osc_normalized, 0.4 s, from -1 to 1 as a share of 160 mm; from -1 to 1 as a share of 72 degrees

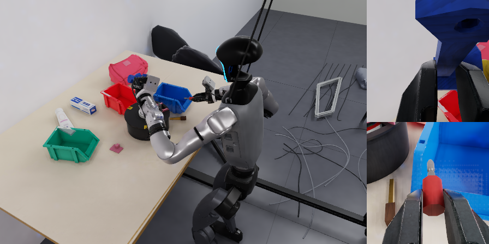R 260 -156 94, 89 35 -30, 36 -93 -2, 13. L 394 60 262, 78 -60 19, -43 -73 -53, 14. Camera -285 827 881, 40 -66 -64, -85 -52 0

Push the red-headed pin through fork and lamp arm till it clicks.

[0.051, 0.440, 0.215, 0.011, -0.022, 0.258, 1.00, -0.057, 0.045, -0.042, 0.236, -0.205, -0.108, 1.00]
